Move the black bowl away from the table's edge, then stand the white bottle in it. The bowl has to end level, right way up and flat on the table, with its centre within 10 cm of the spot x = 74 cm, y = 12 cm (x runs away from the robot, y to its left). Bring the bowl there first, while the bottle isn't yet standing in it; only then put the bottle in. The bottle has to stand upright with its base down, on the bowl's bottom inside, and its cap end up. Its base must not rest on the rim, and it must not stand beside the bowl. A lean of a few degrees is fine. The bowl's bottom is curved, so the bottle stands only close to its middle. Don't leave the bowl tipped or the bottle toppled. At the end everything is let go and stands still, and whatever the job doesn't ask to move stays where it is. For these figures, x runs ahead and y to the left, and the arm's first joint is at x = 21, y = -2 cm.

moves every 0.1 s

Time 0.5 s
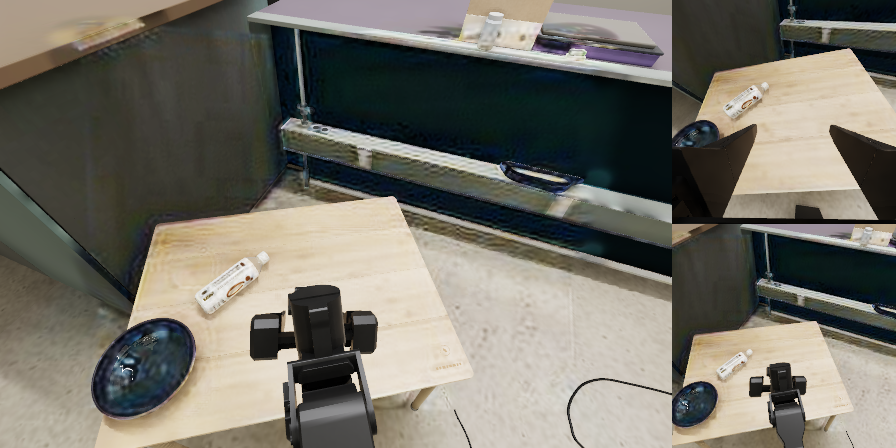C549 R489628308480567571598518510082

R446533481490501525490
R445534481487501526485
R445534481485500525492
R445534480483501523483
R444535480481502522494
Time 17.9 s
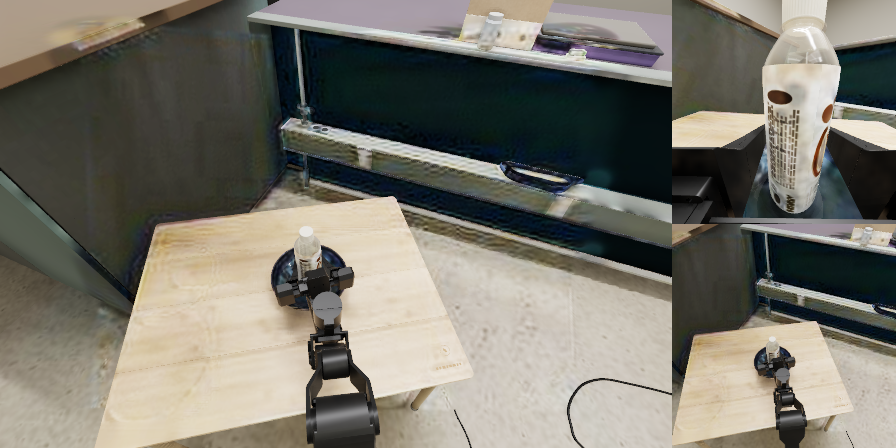C549 R486659359470501595595499530060

R500504500
R500505500
R500500500
R500500500
hold
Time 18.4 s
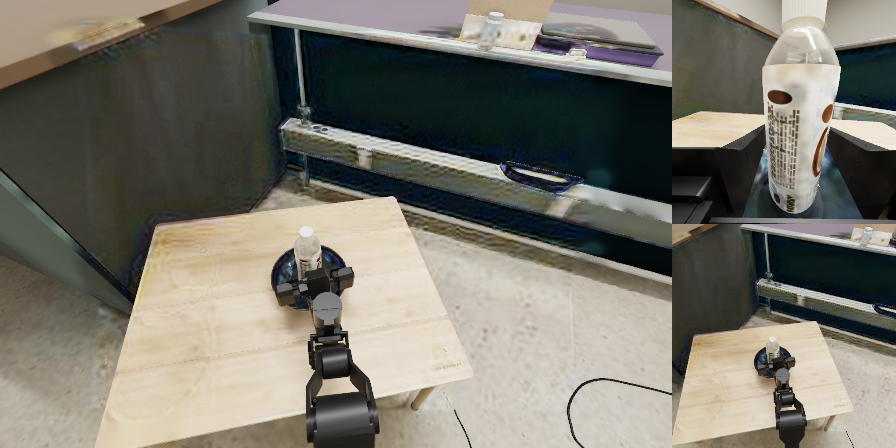C549 R486659359470500595595499530060

hold
hold
R500501500500500500526
R500501500500500500526
R501501496500500500525
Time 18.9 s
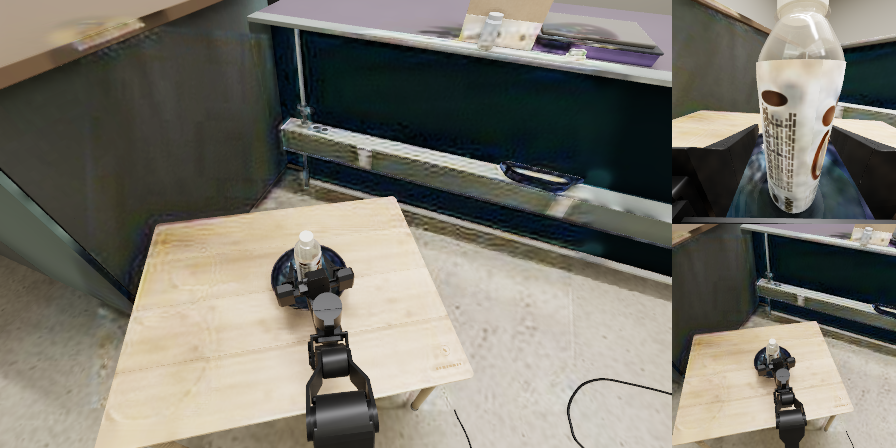C549 R486660359470500595595499530081

R502499494
R504497488
R506495484
R508493475
R510491467
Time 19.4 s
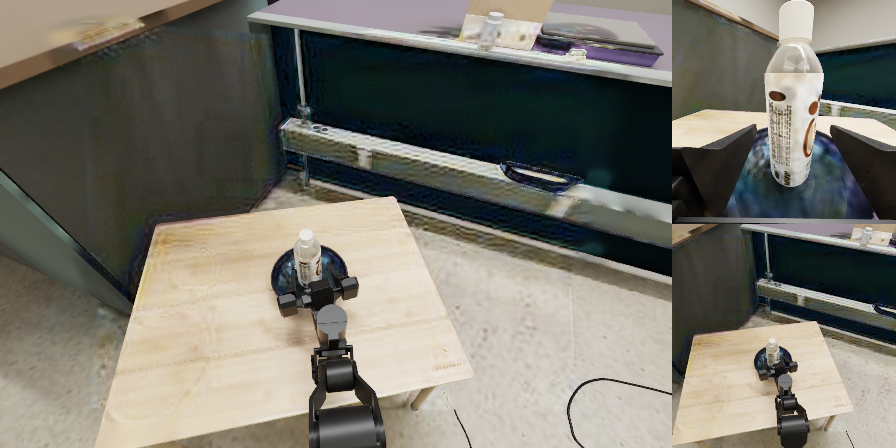C549 R489658351470501596596499530086

R511492464
R511492466
R507493475
R505495483
R501496492
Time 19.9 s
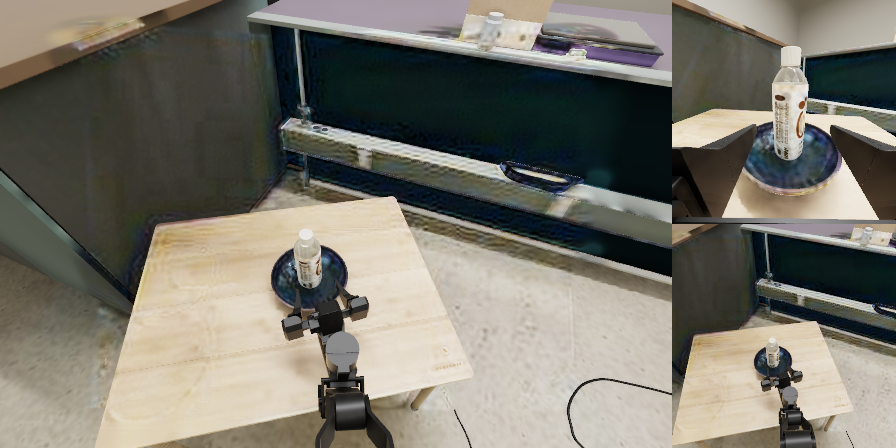C549 R493655338470500596596499530086

R501498497
R500498499
hold
hold
hold
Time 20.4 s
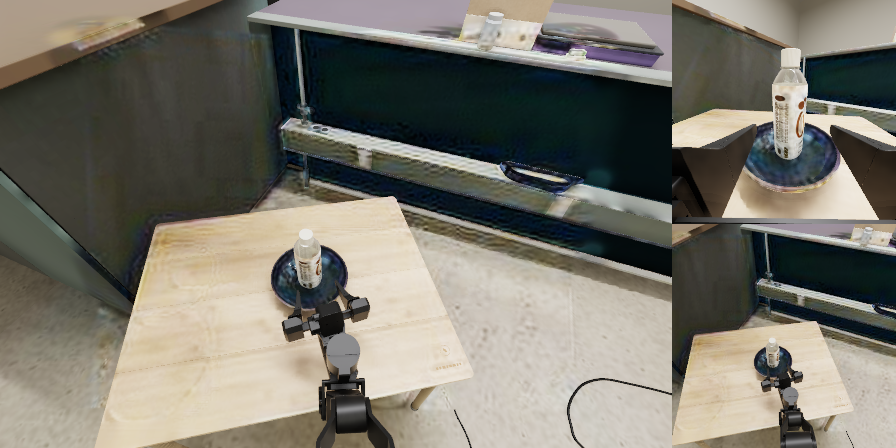C549 R493655337470500596596499530086

hold
hold
hold
hold
hold
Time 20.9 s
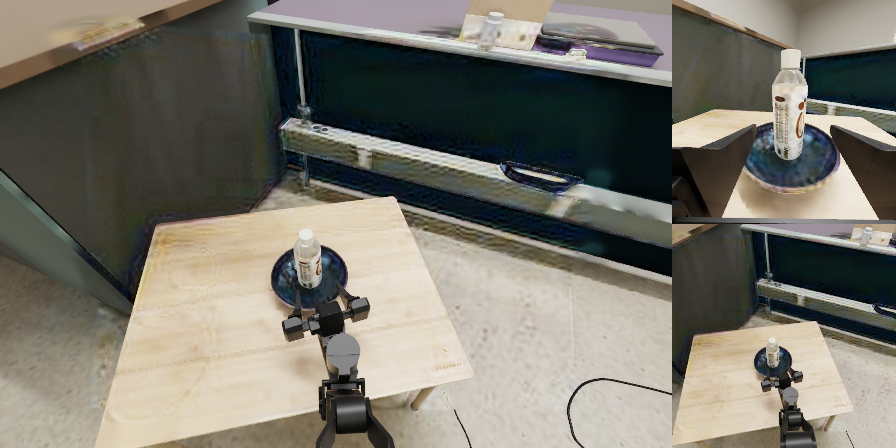C549 R493655337470500596596499530086

hold
hold
hold
hold
hold
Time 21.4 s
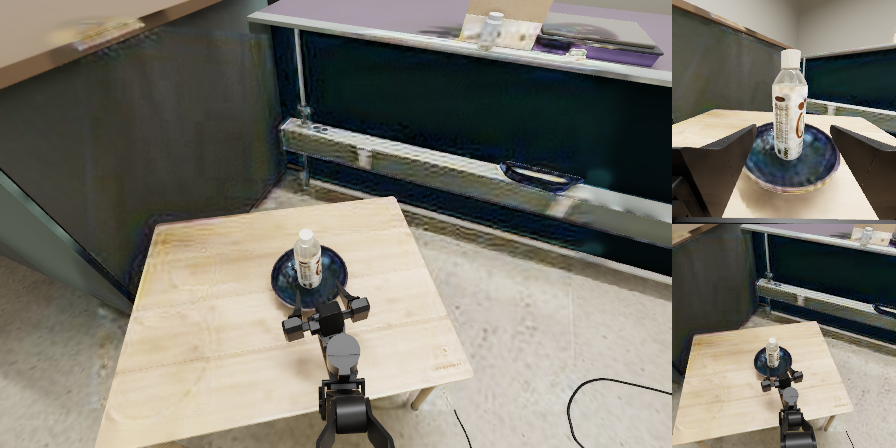C549 R493655337470500596596499530086

done
